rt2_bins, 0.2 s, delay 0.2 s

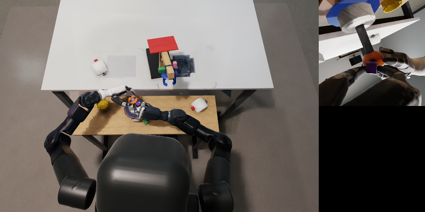R 411 84 101, 71 66 -24, -57 74 36, 15, tips -1 93 167, 6 134 172, -6 102 117, -26 105 118, -44 107 116. L 436 111 101, -27 -81 -52, 95 -32 0, 46, tips -6 73 182, -5 139 187, 9 98 122, 27 101 123, 45 104 119. Camera 12 -37 1085, 37 1 -93, 4 -100 0

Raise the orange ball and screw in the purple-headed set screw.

0 129 130 127 133 134 129 255 128 128 128 128 128 128 128 128 128 128 128 128 128 128 128 129 129 128 128 128 128 171 128 128 128 128 128 128 128 128 128 128 128 128 128 128 128
